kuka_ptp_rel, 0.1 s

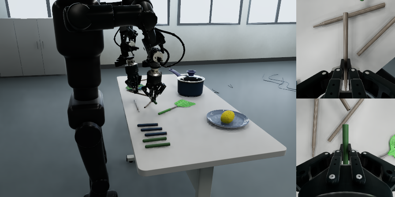R joints 94 3 -41 71 -101 15 22, 336 -19 53, 3 26 -97, 99 13 6, 13. L joints -95 7 43 -104 -136 11 -32, 265 137 50, 15 -6 -99, -73 -68 -7, 9. Camera 69 -1220 509, 18 92 -35, 98 -19 0

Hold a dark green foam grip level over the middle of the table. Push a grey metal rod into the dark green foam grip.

R: PTP_REL {A1 -1.11, A2 -1.04, A3 2.43, A4 0.10, A5 -2.77, A6 1.93, A7 0.24}
R: GRIP(0.0)
L: PTP_REL {A1 -0.14, A2 -0.88, A3 -0.66, A4 0.27, A5 -0.98, A6 0.18, A7 -0.60}
L: GRIP(0.0)
